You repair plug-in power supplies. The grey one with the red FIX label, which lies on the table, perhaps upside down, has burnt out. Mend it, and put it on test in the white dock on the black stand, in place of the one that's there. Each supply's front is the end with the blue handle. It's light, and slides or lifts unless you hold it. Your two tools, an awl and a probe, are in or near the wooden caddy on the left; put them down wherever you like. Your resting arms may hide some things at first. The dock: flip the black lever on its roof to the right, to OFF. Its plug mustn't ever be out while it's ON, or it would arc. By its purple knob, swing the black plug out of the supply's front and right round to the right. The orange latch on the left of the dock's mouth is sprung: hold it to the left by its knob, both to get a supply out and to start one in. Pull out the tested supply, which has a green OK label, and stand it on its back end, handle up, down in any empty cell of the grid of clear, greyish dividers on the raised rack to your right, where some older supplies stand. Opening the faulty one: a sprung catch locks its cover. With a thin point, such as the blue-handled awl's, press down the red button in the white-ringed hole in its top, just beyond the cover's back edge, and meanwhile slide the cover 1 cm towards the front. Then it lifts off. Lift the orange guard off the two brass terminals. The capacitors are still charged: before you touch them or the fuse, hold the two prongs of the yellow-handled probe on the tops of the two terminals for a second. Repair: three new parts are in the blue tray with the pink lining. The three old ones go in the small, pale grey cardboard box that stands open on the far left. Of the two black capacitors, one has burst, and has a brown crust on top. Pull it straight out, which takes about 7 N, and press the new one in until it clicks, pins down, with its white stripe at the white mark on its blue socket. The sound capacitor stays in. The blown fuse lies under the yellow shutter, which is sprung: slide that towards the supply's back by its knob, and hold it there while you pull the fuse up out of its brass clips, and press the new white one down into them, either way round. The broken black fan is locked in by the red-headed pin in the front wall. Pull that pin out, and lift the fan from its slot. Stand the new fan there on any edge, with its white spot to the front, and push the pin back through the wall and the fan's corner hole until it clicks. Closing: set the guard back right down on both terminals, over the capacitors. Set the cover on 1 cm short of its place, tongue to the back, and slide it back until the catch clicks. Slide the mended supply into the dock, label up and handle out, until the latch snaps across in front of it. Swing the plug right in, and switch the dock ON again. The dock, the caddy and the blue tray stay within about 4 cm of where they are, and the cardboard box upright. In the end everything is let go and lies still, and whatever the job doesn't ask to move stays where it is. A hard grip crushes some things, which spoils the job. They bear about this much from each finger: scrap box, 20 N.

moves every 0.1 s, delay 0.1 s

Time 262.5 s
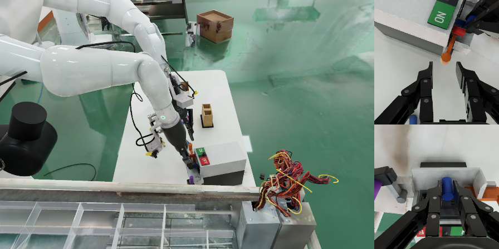C539 R503688420528596507478499597016e429572391 L501679441533581452418500443031e431581532

R503500500 L498494504
R503500500 L497495505
R503501499 L498497503
R503501499
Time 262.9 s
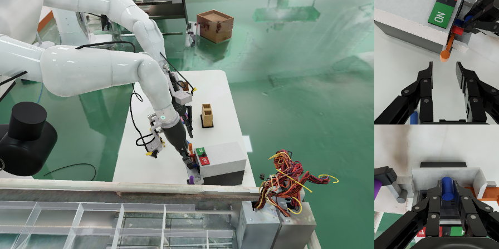C539 R503688420528596507478499597016e429572391 L500677443533581452418500443031e431580534

R503500500
R503500500
R503501499
R503501499
R503500500
R503500500
R503501499
R503501499
R503500499
R503500500
R503501500
R503501499500500499514
R503500499500500499512
R503500499500500499510
